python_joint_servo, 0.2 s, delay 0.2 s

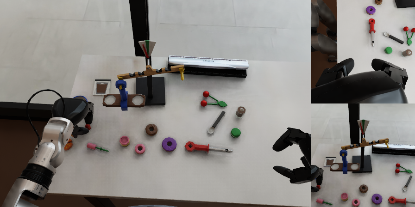R joints 39 -62 -30 -31 9 22 11, 199 -272 125, 15 56 -82, 99 -15 9, 34, tips -14 58 126, -15 100 124, -48 37 56. L joints -21 41 -21 10 47 9 -15, 332 203 15, -7 -25 -97, 96 -27 0, 14, tips 20 75 120, 23 95 125, 51 42 48. Camera 0 -6 709, 50 1 -86, 1 -100 -1
right.servo_j([0.686, -1.083, -0.528, -0.545, 0.163, 0.379, 0.184])
right.gripper.move(0.034)
right.move_thumb(-0.014, 0.058, 0.126)
right.move_index(-0.015, 0.100, 0.124)
right.move_middle(-0.048, 0.037, 0.056)
left.servo_j([-0.363, 0.723, -0.363, 0.177, 0.819, 0.152, -0.258])
left.gripper.move(0.014)
left.move_thumb(0.020, 0.075, 0.120)
left.move_index(0.023, 0.095, 0.125)
left.move_middle(0.051, 0.042, 0.048)

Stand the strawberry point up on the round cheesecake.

right.gripper.move(0.030)
right.move_thumb(-0.014, 0.057, 0.126)
left.servo_j([-0.356, 0.764, -0.332, 0.059, 0.804, 0.189, -0.353])
left.gripper.move(0.000)
